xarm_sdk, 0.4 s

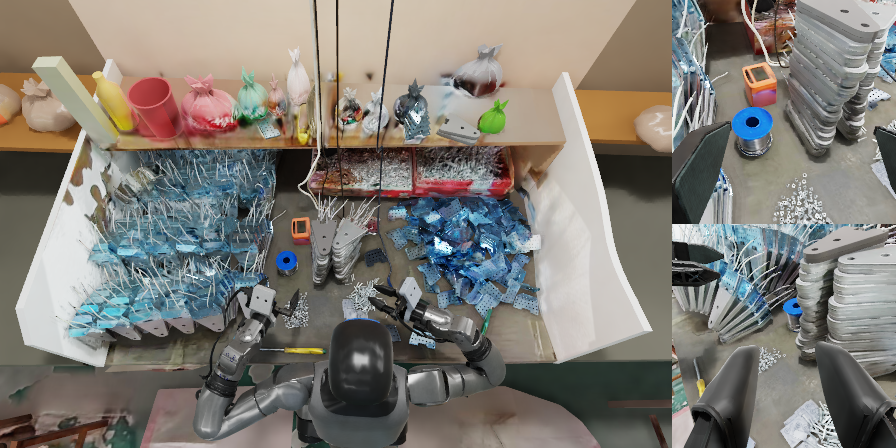R 212 -34 208, 44 88 -18, 86 -47 -21, 31. L 224 195 199, 89 -31 -33, -32 -95 2, 82. Camera -107 45 1157, 47 2 -88, 4 -100 0
right.set_servo_cartesian([212.1, -33.8, 208.5, -130.2, -73.9, 12.7])
right.set_gripper_position(327)
left.set_servo_cartesian([224.3, 195.3, 198.8, 175.7, -71.0, -14.8])
left.set_gripper_position(850)

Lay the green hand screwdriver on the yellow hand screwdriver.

right.set_servo_cartesian([229.3, -53.4, 202.4, -132.5, -72.9, 9.3])
right.set_gripper_position(334)
left.set_servo_cartesian([224.2, 195.2, 198.8, 175.8, -71.0, -15.0])
